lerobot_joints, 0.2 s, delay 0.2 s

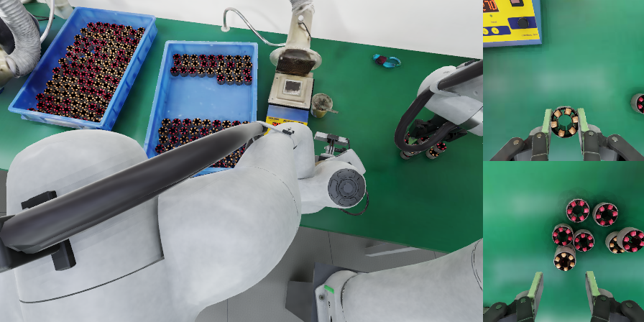R joints 7 14 -27 -133 11 145 -27, 488 -488 95, -1 0 -100, 1 -100 0, 55. L joints 67 -27 -128 -135 11 164 -73, 321 -162 85, 44 -1 -90, -3 -100 0, 34. Camera -2 -3 831, 40 8 -91, 19 -98 0
{"right_j1.pos": 7.3, "right_j2.pos": 13.9, "right_j3.pos": -26.9, "right_j4.pos": -132.8, "right_j5.pos": 10.9, "right_j6.pos": 144.5, "right_j7.pos": -26.6, "right_grip.pos": 61, "left_j1.pos": 66.9, "left_j2.pos": -27.0, "left_j3.pos": -128.5, "left_j4.pos": -135.5, "left_j5.pos": 10.8, "left_j6.pos": 163.9, "left_j7.pos": -73.3, "left_grip.pos": 37}

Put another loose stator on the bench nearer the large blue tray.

{"right_j1.pos": 7.3, "right_j2.pos": 13.9, "right_j3.pos": -26.9, "right_j4.pos": -132.8, "right_j5.pos": 10.9, "right_j6.pos": 144.5, "right_j7.pos": -26.6, "right_grip.pos": 61, "left_j1.pos": 66.7, "left_j2.pos": -32.4, "left_j3.pos": -130.6, "left_j4.pos": -131.6, "left_j5.pos": 8.2, "left_j6.pos": 163.4, "left_j7.pos": -76.9, "left_grip.pos": 0}
